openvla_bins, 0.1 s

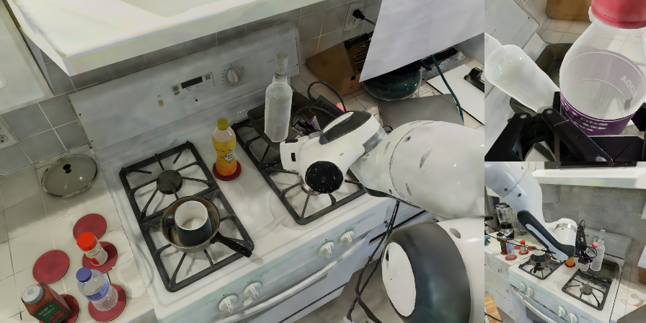R 201 -82 1002, 15 -33 93, 82 57 7, 64. Camera 959, 0 -61 -79

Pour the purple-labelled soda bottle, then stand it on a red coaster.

117 131 125 129 123 128 73
